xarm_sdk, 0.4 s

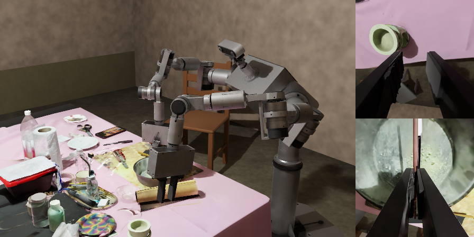R 687 -19 89, 1 0 -100, 72 -69 0, 4. L 825 428 181, 17 4 -98, -96 -22 -17, 30. Base. Camera 1225 1510 866, -35 -87 -34, -93 38 0
right.set_servo_cartesian([687.3, -19.5, 88.6, 179.9, -0.3, 46.1])
right.set_gripper_position(44)
left.set_servo_cartesian([825.5, 428.3, 181.0, -170.0, 0.1, -77.1])
left.set_gripper_position(354)
base.move(0.0, 0.0, 0.0)

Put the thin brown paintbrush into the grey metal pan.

right.set_servo_cartesian([688.0, -23.5, 58.5, 179.9, -0.6, 45.9])
right.set_gripper_position(4)
left.set_servo_cartesian([825.5, 428.3, 181.0, -170.0, 0.1, -77.2])
left.set_gripper_position(336)
